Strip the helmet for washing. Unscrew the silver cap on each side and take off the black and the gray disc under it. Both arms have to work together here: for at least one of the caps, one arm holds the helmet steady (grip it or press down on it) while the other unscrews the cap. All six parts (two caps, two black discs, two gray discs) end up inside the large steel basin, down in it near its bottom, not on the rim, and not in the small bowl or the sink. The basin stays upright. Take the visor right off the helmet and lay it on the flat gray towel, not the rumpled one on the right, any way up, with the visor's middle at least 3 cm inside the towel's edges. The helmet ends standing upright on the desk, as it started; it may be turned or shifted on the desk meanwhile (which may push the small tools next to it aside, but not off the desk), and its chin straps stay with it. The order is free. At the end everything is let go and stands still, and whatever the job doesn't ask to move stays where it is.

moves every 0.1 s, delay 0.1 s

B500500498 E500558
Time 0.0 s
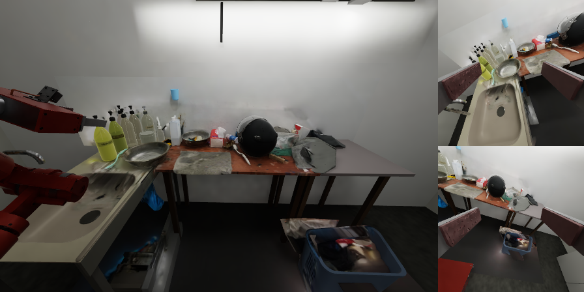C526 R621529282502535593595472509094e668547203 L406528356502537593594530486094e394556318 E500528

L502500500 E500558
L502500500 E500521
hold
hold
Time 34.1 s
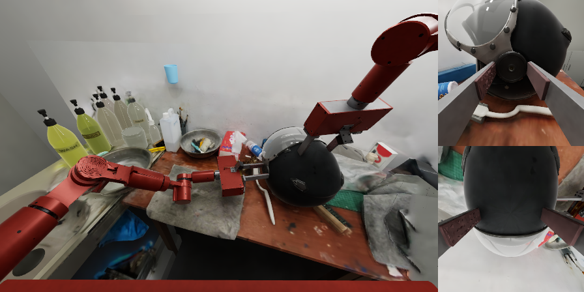C537 R578576343498597526401502485094e602481263 L546606349599498511511500401047e419568315 E500538

R500500499 L465497499500501501490
L454494501501502502490
R501501499 L445492507504505510490
R501502500 L442491512506509517490
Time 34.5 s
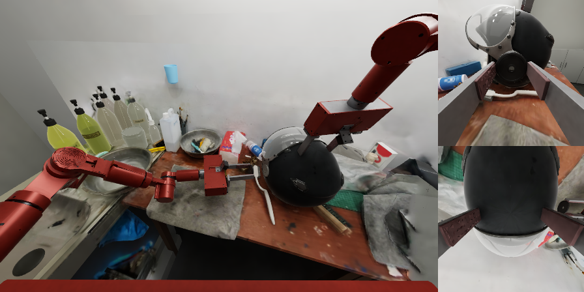C537 R578576343498597526401502485094e602481263 L529605349600503508508501400047e407561316 E500538

R500502500 L440489515508510518490
L440490513508509517490
R501501499 L441491512505505518490
L440492513503502520490
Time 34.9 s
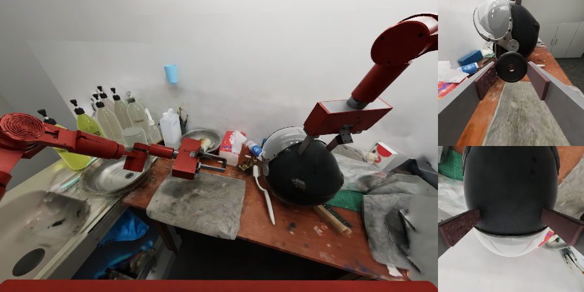C537 R578576343498597526401502485094e602481263 L504602354596529496493510401047e398539315 E500538

L440492512502501520490
L439493511502500520490
L439495510501499519490
R500501499 L439496510501499518490
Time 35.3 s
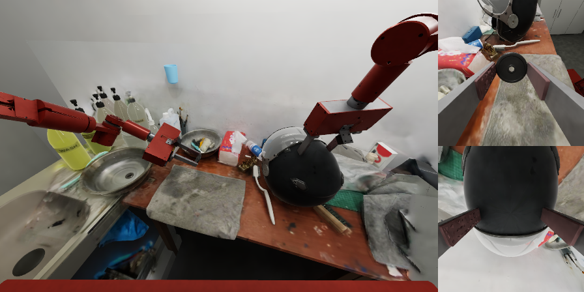C537 R578576343498597526401502485094e602481263 L477600359582557496489509401047e395521308 E500538

L439498509501498518490
L438499508500497519490
L439499507500496519490
R501500499 L438501507500495519490
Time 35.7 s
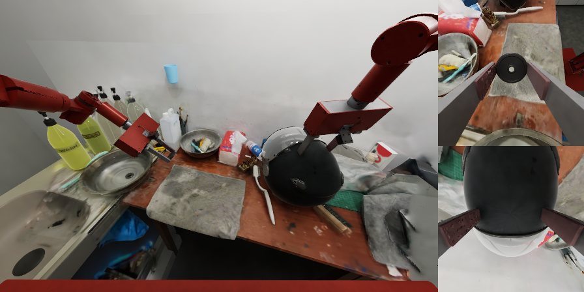C537 R578576343498597526401502485094e602481263 L450599363563577500491507401047e395511303 E500538

L439502506499494519490
L439502506499494518490
R500502499 L438503506500495518490
R500502499 L438503505500495518490
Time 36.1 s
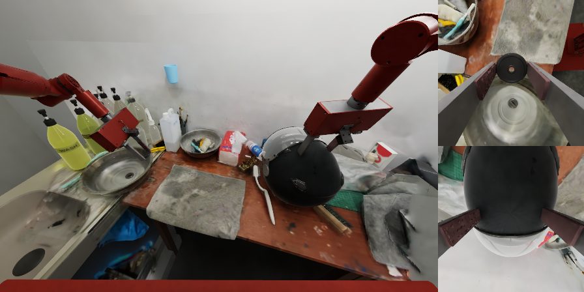C537 R578576343498597525401502485094e602481263 L427600366542591503497504400047e398507301 E500538

L440510506499494519490
L442518506499494519490e516509509
L451532506500497511490
R500500499 L460542506
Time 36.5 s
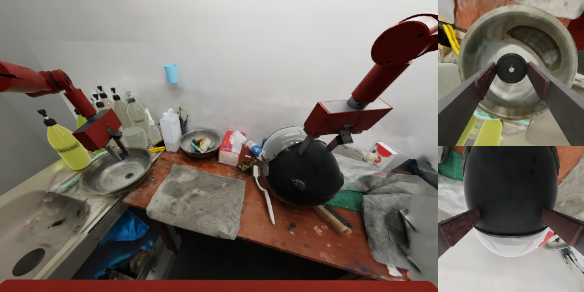C537 R578576343498597526401502485094e602481263 L398606369514599505505504400047e402509303 E500538

L470543504
L479541504
R501502499 L486532503
R501502500 L489525502
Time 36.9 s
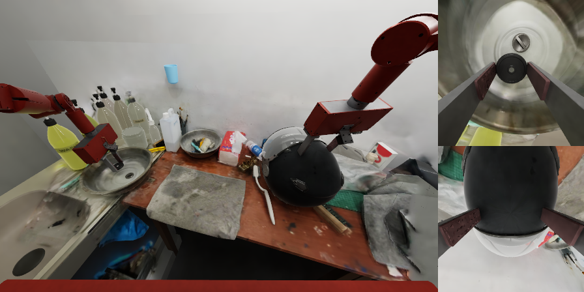C537 R578576343498597525401502485094e602481263 L387622371512599505505504400047e396518308 E500538

R500502500 L493517501
L495511500
R500501499 L498505500
hold
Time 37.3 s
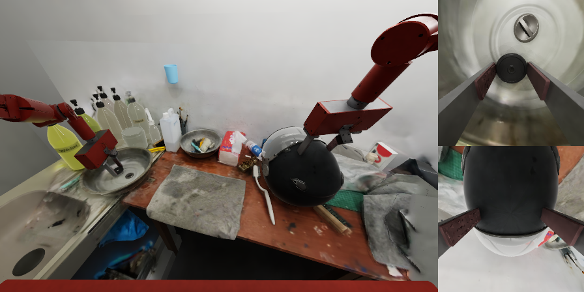C537 R578576343498597526401502485094e602481263 L383630371512599505505504400047e393524310 E500538

R501501499
R501500499
hold
R500501499
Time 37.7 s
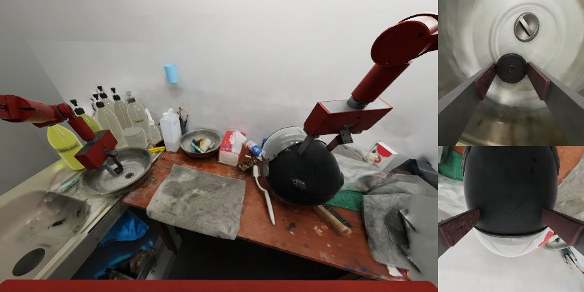C537 R578576343498597525401502485094e602481263 L383630371512599505505504400047e393524310 E500538

R500502499
R500502499
L500499500500500500514
L500499500500500500513
R501501499 L504490499500500500484
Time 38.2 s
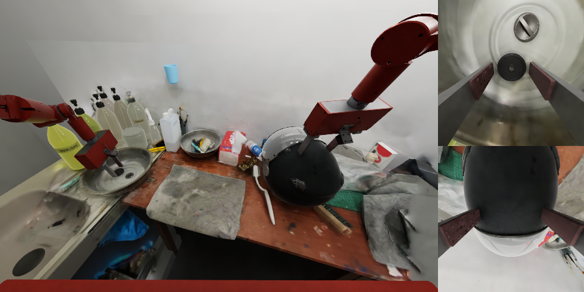C537 R578576343498597526401502485094e602481263 L383630371512599505505504400057e393523310 E500538

L509481498500500500479
R500501499 L514468497500500500492
L518459496
L527455495
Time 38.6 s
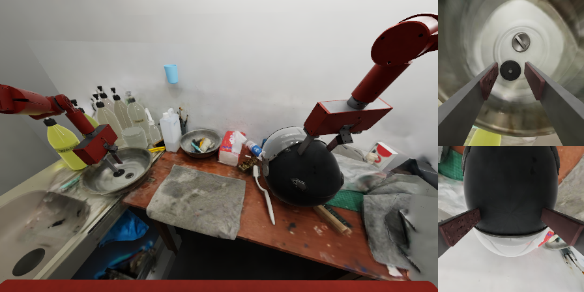C537 R578576343498597526401502485094e602481263 L388620370513599505505504400040e396517308 E500538

L534453495
L544463495501503493500
L553473494502506485500
L557484493502507483507
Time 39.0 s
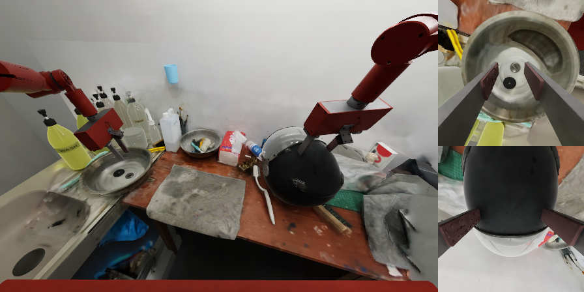C537 R578576343498597526401502485094e602481263 L402604369517598505503505400039e403508302 E500538

R501502499 L559492494501507483507e500496497
R501502499 L559495495501506483506e500500500
L560496494502506483500
R500501499 L560496494502507483505
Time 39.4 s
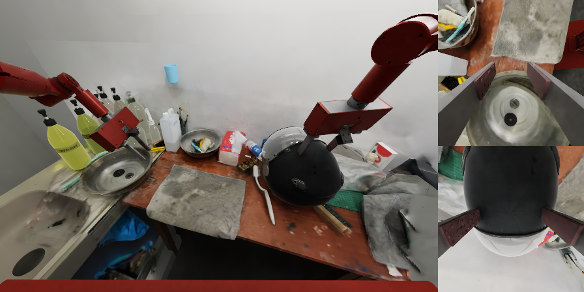C537 R578576343498597526401502485094e602481263 L431599365545589504493507400048e401506300 E500538

R500500499 L560497494501507482500
L559498493501506482500
L559500492501505482500
R501502499 L559501492500503482500
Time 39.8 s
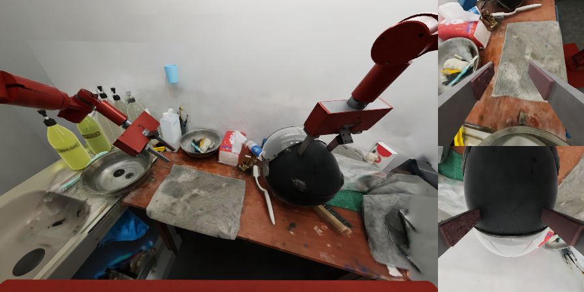C537 R578576343498597525401502485094e602481263 L457598362568573500486513402053e399511303 E500538

R501502499 L559502491499501483500
L559503491499501482500
L559504490499501481500
L558506489499500481500e507535516
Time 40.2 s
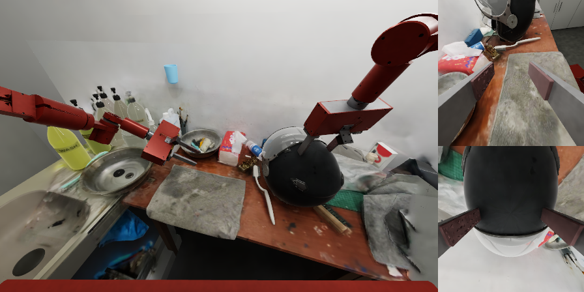C537 R578576343498597526401502485094e602481263 L483598358586552498487517402053e398521308 E500538

R500501499 L558506489498501480500e511542517
L558507489495497481500
R500500499 L558508488492493483500
L557509486490491482500
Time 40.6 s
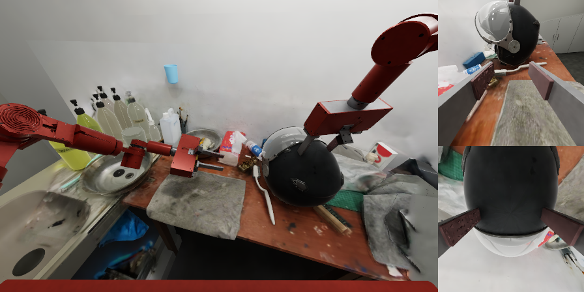C537 R578576343498597526401502485094e602481263 L508601354597525499495515401053e402538315 E500538

R501501499 L557509486489491481500
R501502499 L549509490491493485500
R500502499 L542508492493494489500
L533506496496497494500
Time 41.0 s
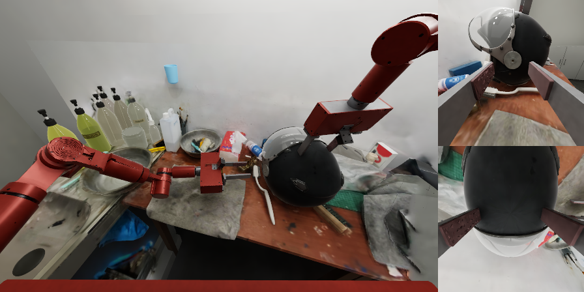C537 R578576343498597526401502485094e602481263 L531604349600501509509502400053e411557317 E500538

L526504499
L518502501
L511501500
R501501500 L505501499
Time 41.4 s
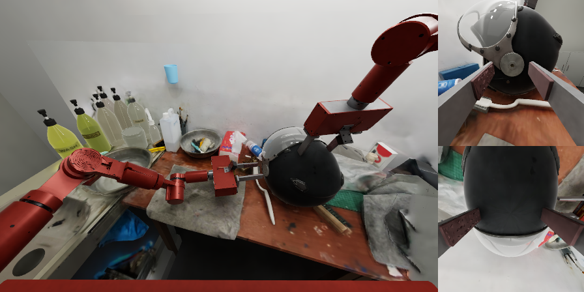C537 R578576343498597526401502485094e602481263 L541605349599498511511499401053e419564316 E500538

hold
R500501499
hold
L505500500500499501500
L509500501
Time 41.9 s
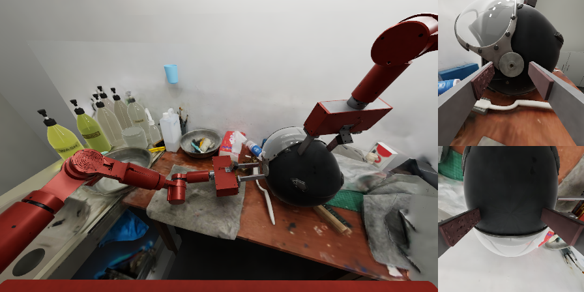C537 R578576343498597526401502485094e602481263 L542605349599498511511499401053e420564315 E500538

L509500501
L509500500
L507500500
L505500500e499507499
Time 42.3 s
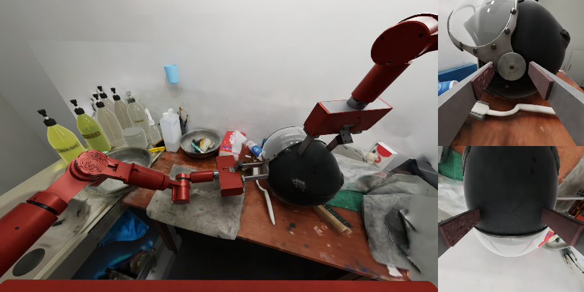C537 R578576343498597526401502485094e602481263 L546605350599499512512499401053e423565315 E500538

L503500500e496507500
hold
L500500500500499500482
L501500500500499500482
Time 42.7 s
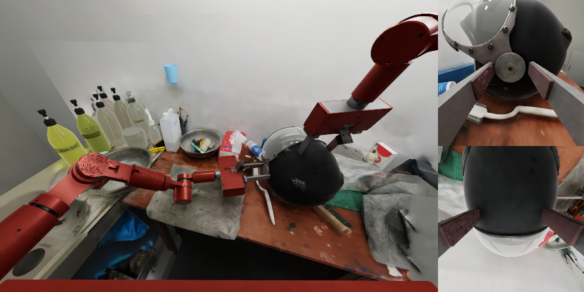C537 R578576343498597526401502485094e602481263 L547605349599499512512499401048e423567314 E500538

L500500500500500500492
L500500500500500500492
L500500500500500500492
hold
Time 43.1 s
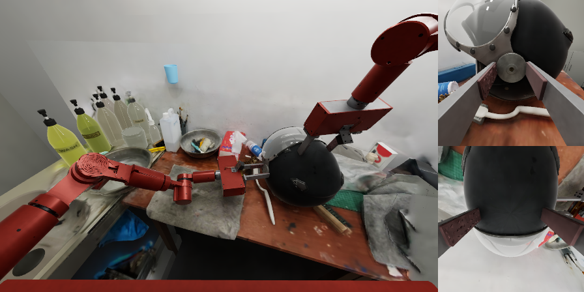C537 R578576343498597526401502485094e602481263 L547605350599499512512499401043e422567315 E500538

hold
R501502499
R501502499
hold
L490499499
L480499498
L466497499
L455495501499500501490
R500490500 L447493507496503508490
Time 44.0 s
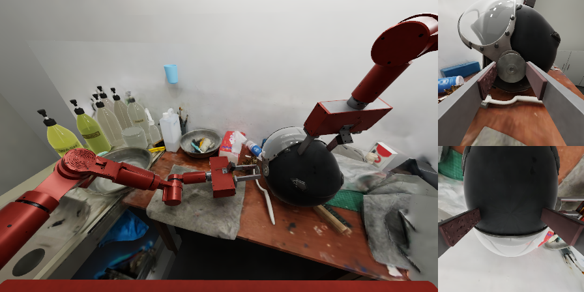C537 R578576343498597526401502485094e602481263 L536606348599500512512498401043e413562316 E500538

R499480501 L443491511493506514490
R506478505500491499500 L442489514494507515490
R514478508501481497500 L442490513495506514490
R526488510502469494492 L442491510495503516490
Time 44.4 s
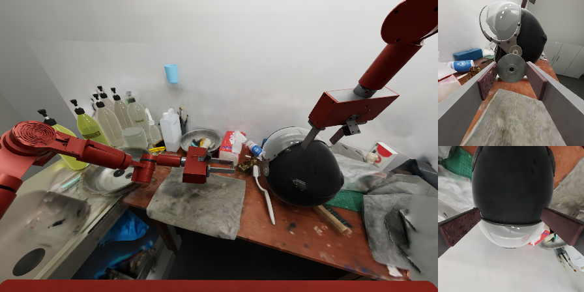C537 R580569344498597525403504475094e606482263 L512603352598519502504489401043e400543316 E500538

R533498511502458492492 L441492509495500519490
R536501512501456492491 L440492507495498520490
R536502512501456492493e533516510 L440493506496497520490
R534504511502457492492e528516509 L440494505497498518490
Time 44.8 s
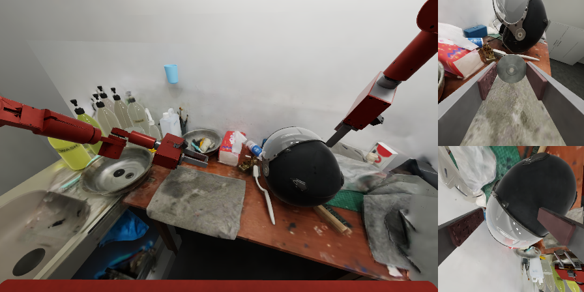C537 R594567349494597525438515423083e621487267 L486600356589546500509482402043e395523309 E500538

R532505511502457492494 L439495503496498517490
R528509510501456492492 L440498500496497518490
R524514509501456492493 L440499499497496519490
R521532511498475497495 L440499498498495519490
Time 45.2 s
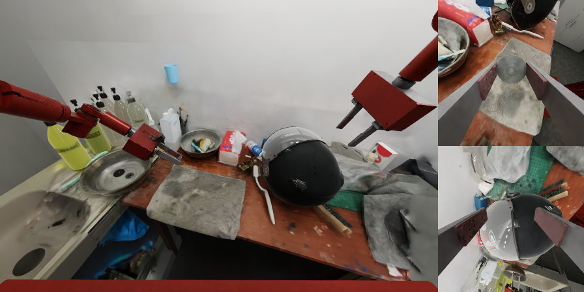C537 R608570354490597521504522402072e632495272 L459599357573568500519480404043e395509302 E500538

R520548513494493501500e504521527 L439500497499494520490
R511549509494498501500e498518525 L440502496499494520490
R503545506495500501500 L439502496498495519490
R499535504496499501500 L440502495498495518490
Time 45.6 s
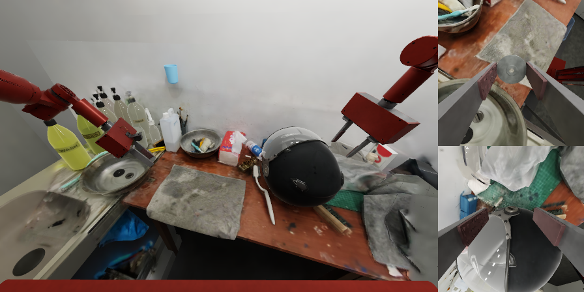C537 R614588358488598513519515403069e635503281 L433600355549587503532485407043e399500295 E500538

R499527503497499501500 L440503495499494518490
R500518502 L442511497498494519490
R500511501 L444519498498495519490e521506507
R500505501 L452532500499497511490
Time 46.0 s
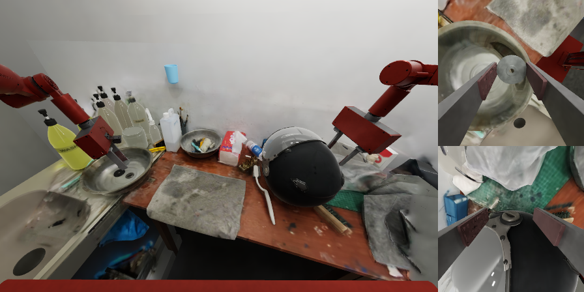C537 R614598359486599510519512403069e635508287 L408603354523597503543493410043e404498294 E500538

L461542502
L471542503
L480539503
L486532502
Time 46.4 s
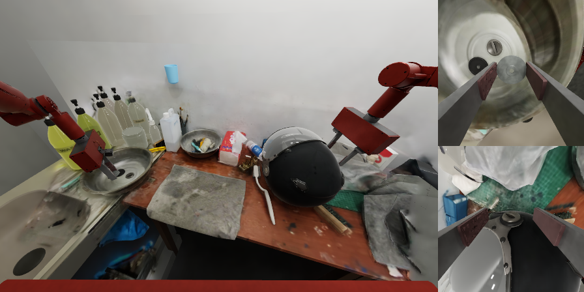C537 R614599360486599510519512403069e635508287 L392620355517598503545495411043e400506300 E500538

L489524502
L493516502
L496510501
L498505500
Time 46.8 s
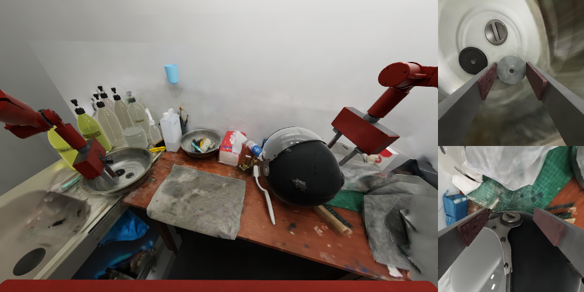C537 R614599360486599510519512403069e635508287 L388629356517599503545495411043e396512304 E500538

hold
hold
hold
R497502500499499500495 L500500500500500500514
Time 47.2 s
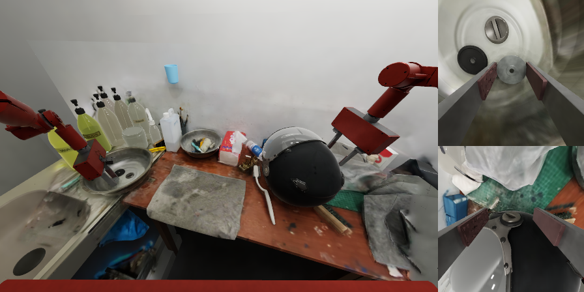C537 R614599360486599510519512403069e635509287 L388630356517599503545495411043e395512305 E500538

R495505499498498500495 L500500500500500500513
R494510499 L502494500500500500484
R493514500 L505489499500500500479
R494513500500500500495 L508483498500500500492
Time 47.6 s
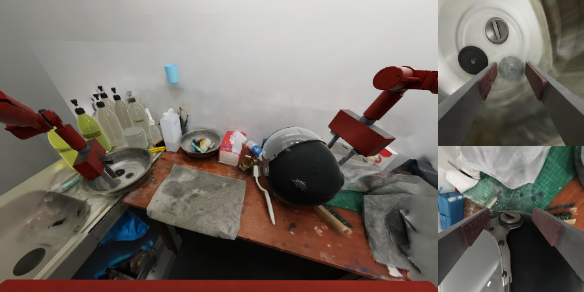C537 R612602359486599508521511403065e634510289 L388629356517599503545495411040e396511304 E500538

R496511500500500500495 L510478497
R498507501 L512473497
R499505500 L513470497
R499503500500500500464 L513470498
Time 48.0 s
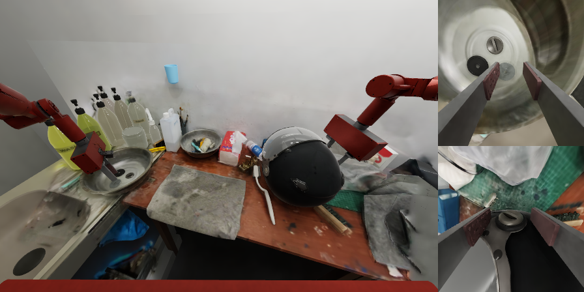C537 R610606360486599508522511403061e634511290 L393619355517598503545495411035e400505300 E500538

R500501500500500500464 L513470497
R500500500500500500479 L512474497
R500499500500500500479 L510478498
R500500500500500500479 L508483498
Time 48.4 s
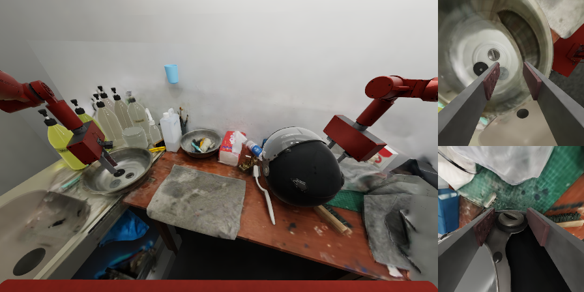C537 R610606360486599508522511403047e634511290 L398607353517598503545495411035e405500295 E500538

L506487499
L504491499
L502494499
L501497500
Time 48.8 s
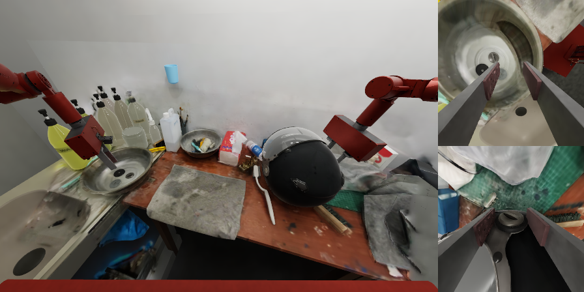C537 R610606360486599508522511403047e634511290 L400602353517599503545495411035e407497293 E500538

hold
hold
hold
R502499494500505500490
R504498489500510500490
